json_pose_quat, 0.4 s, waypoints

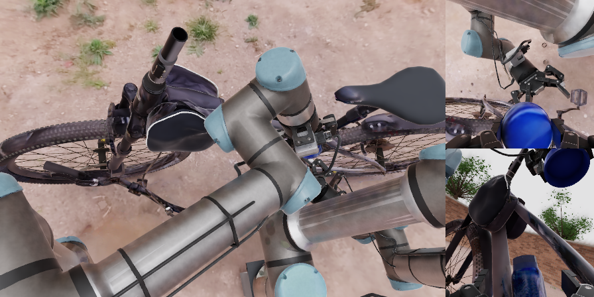R 318 -311 563, 69 68 25, 59 -73 35, 87. L 318 -310 735, -14 -44 -89, 2 90 -45, 63. Camera 77 -2 1422, 35 -13 -93, -16 -98 8
{"right": {"position": [0.318, -0.311, 0.563], "rotation": [0.159, -0.513, -0.332, -0.775], "gripper": 0.087}, "left": {"position": [0.318, -0.310, 0.735], "rotation": [0.064, -0.023, -0.971, 0.228], "gripper": 0.063}}

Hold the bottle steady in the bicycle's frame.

{"right": {"position": [0.370, -0.285, 0.530], "rotation": [0.050, -0.552, -0.370, -0.745]}, "left": {"position": [0.340, -0.278, 0.718], "rotation": [0.047, 0.030, -0.983, 0.172], "gripper": 0.023}}
